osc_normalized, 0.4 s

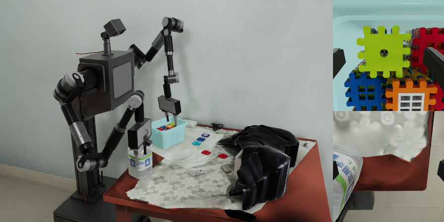R 393 -420 179, 1 1 -100, -1 -100 -1, 82. L 331 188 115, 8 18 -98, 91 -42 -1, 65. Camera 955 -1611 881, -32 88 -34, 94 34 0

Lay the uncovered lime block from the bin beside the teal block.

[0.000, 0.000, 0.000, 0.000, 0.000, 0.000, -0.99, 0.012, 0.014, -0.047, 0.002, 0.001, 0.001, -0.59]
